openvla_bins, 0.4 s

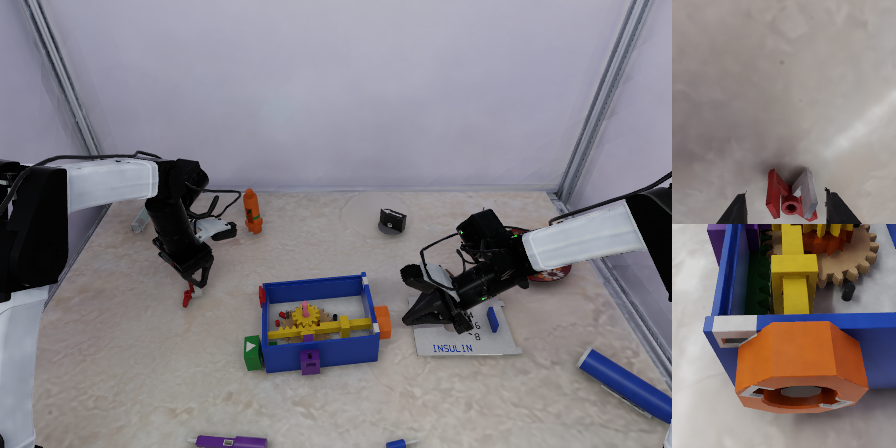R 127 163 750, -81 51 28, -13 -63 77, 0. L -275 100 853, 6 73 68, 72 44 -53, 42. Camera 665, 0 -77 -64

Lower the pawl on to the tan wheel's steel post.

128 128 128 128 128 128 0 128 128 129 128 128 128 115
